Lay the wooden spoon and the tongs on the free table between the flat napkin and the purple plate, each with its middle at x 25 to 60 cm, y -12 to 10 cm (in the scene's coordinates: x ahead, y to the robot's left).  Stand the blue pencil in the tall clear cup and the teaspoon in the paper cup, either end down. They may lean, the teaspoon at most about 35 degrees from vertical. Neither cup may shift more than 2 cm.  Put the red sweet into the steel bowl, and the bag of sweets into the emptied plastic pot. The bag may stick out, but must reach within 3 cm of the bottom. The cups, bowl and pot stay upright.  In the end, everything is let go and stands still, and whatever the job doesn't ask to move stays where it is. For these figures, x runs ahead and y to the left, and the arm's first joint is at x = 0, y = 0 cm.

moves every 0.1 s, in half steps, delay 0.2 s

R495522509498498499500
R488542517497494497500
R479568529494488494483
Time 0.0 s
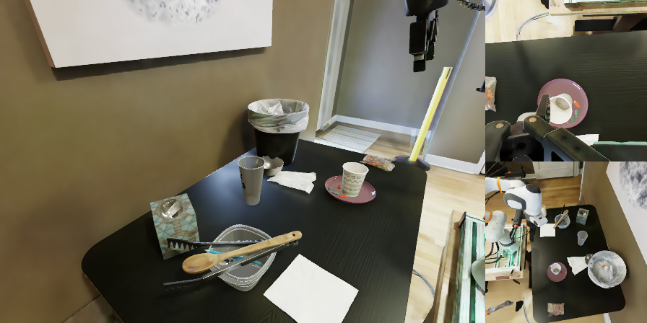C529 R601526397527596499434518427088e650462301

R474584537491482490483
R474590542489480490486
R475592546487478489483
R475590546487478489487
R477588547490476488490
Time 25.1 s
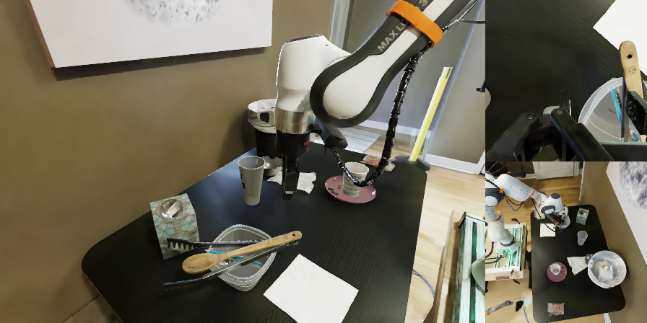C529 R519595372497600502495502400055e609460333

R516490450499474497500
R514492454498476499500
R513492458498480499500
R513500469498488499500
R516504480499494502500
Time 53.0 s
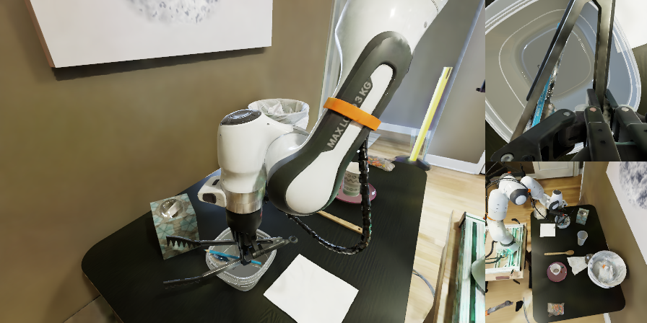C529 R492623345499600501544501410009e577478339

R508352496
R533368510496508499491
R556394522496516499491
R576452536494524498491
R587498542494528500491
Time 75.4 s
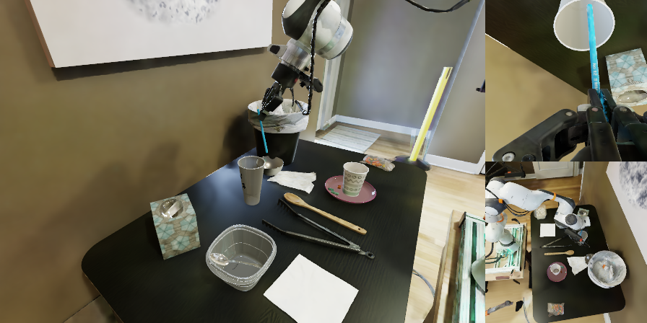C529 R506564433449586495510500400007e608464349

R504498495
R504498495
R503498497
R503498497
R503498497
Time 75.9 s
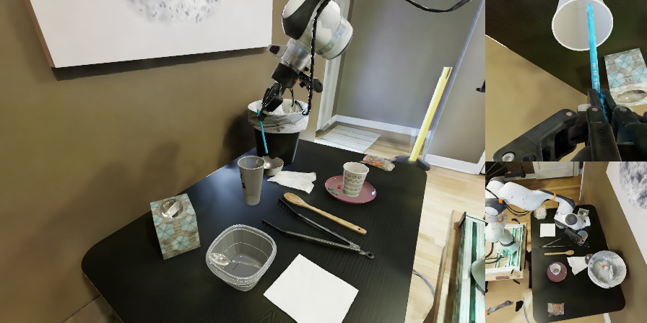C529 R506564432449586495510500400007e608464349

R480500497
R459502496501502496494
R435518498
R418534503501502492494
R433568510501504490494
R451594518503504492494
R470594523505506493494
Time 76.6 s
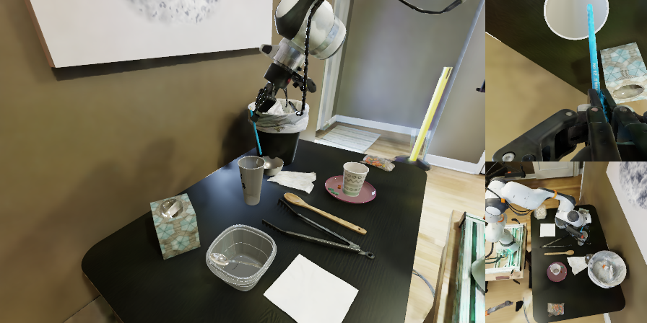C529 R499565429449586493512499401007e605465351

R483600524504506495494
R486598522506504496494
R487586519505502498494
R488590517
R486594514
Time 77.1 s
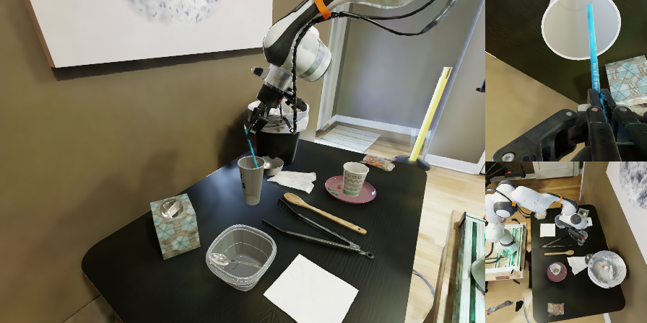C529 R496581430453588493510498401007e599471357

R488584515
R489584513505502498494
R489576513
R486568514
R486550514
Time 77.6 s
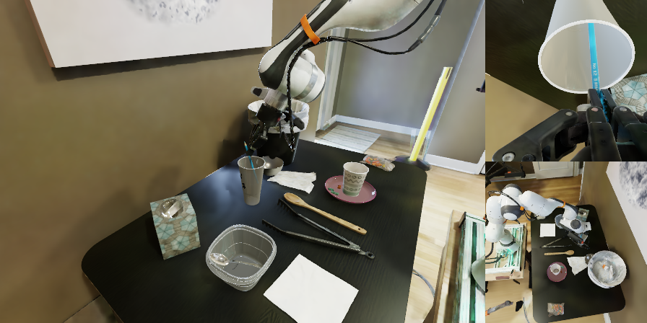C529 R496595430454588493510498400007e595476362

R486544516
R486540514
R488538515
R488534515
R488532515
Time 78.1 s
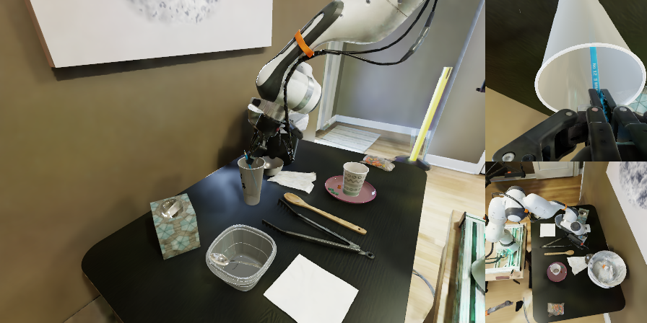C529 R496603430455589494509498400007e592479365

R489530513
R489530513
R489532513
R489530513
R491526514504500499514
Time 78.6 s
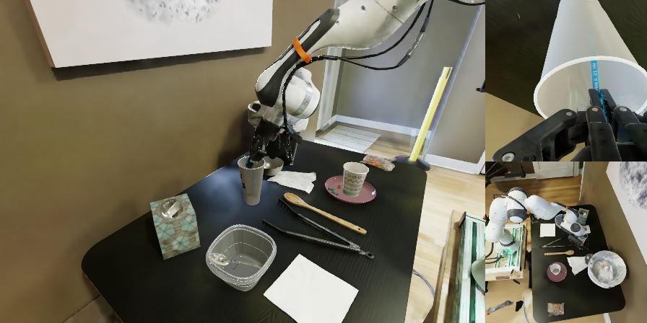C529 R496607430454589494509498400007e591481366

R491520514504500499512
R491516514506500500511
R492514512
R492514512
R493514508
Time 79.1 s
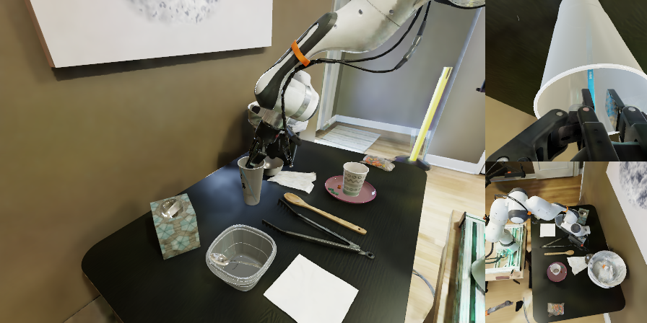C529 R496608430454589494509498400019e590482367

R494512506
R495506502
hold
hold
hold
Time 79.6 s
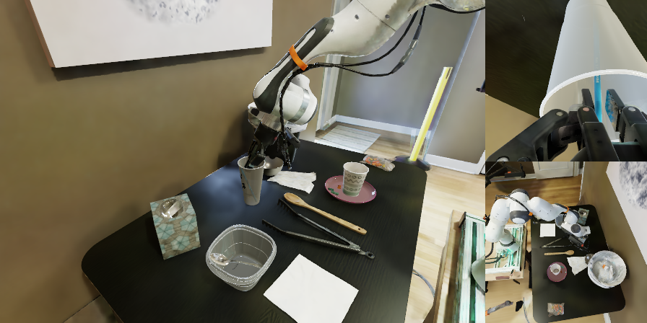C529 R495610432454589496509500400019e589483368

R504498501
R504498499
R504498499
R504498499
R504498499
R504498499
R504498499
R503498499
hold
R503498497
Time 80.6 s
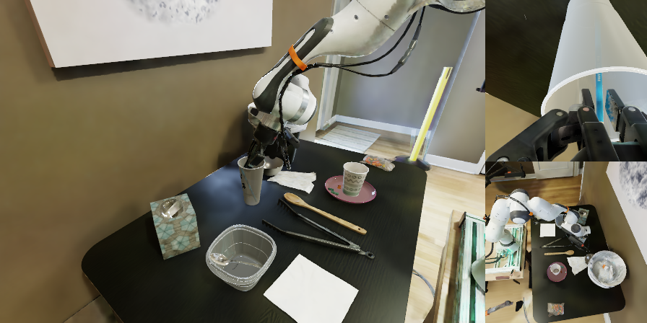C529 R494610432454589496509501400019e589483368

R503498497
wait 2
R507474498
R513450498
R517414483497500497500
R524388464496500494500
R514412433497500486508
R505448408499500478508
R496484392501502473505
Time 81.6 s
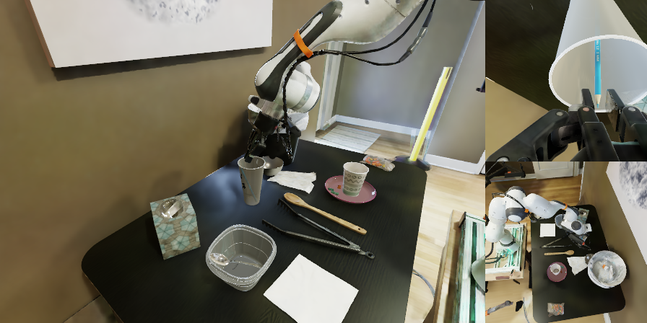C529 R495601433455589497511502401019e592479365

R497506414499502478500
R495516420499502480506
R495518424499502478506
R493518419500502477505
R492510433500502481500
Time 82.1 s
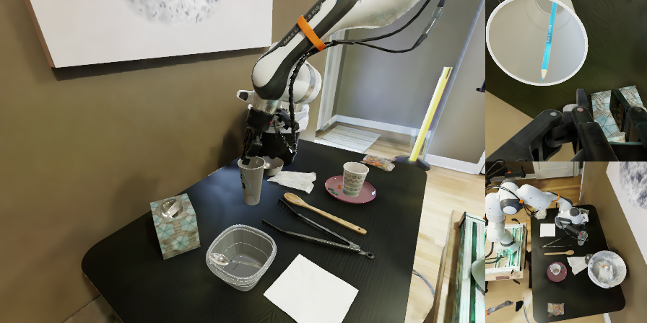C529 R493594417466594497513502401027e592473354

R490510428500502481506
R491510425501502479506
R490512416500502477505
R490508433500502481500
R484508433500502481500
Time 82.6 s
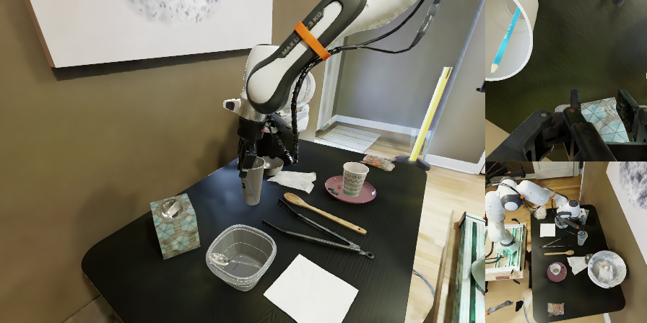C529 R490598402480598499515502401039e588473348

R482508432501502479500
R476510424502502477500
R477510441502502482500
R473514439502502482500
R472520437503502480500
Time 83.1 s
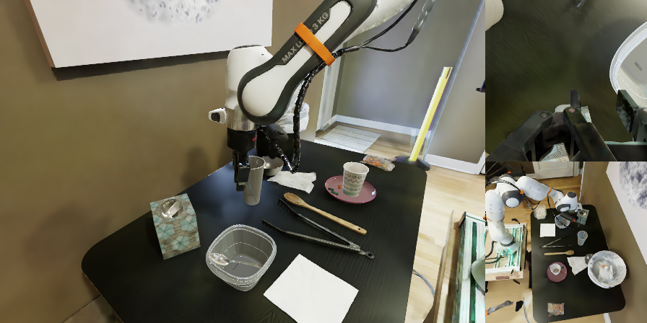C529 R488598386492600500517501401039e585473343

R469524427502502475500
R470524442503502480500
R465524438503502480500
R465526437504502478500
R462526427502502475500
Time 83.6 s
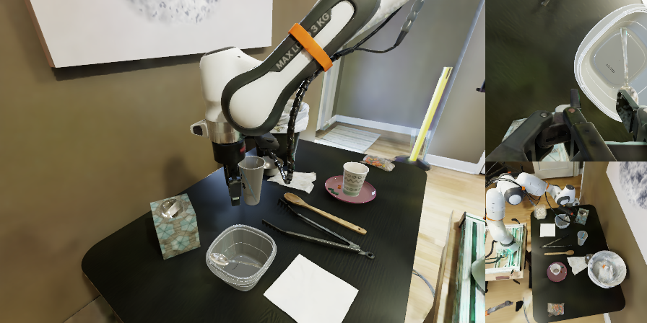C529 R485600372504600502518501402039e581475338

R466524441502502482500
R465528443502502482500
R471532451502502484500
R474534454502502484500
R473534456501502485500
